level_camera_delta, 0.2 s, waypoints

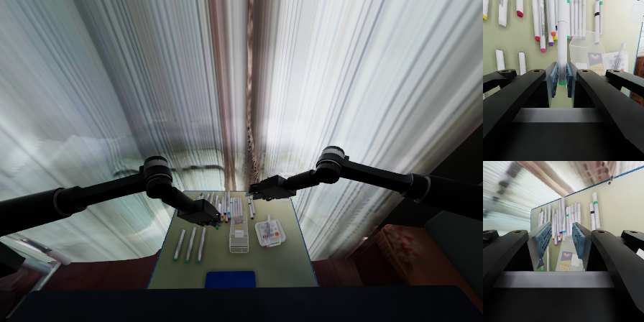R 41 545 435, -53 75 40, 82 57 1, 32. L -109 611 342, 27 93 26, 96 -29 2, 12. Base. Camera 739, -1 63 78, 100 1 0

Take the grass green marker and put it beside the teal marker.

R516498500500500500502 L480508466500500520494 B500500499
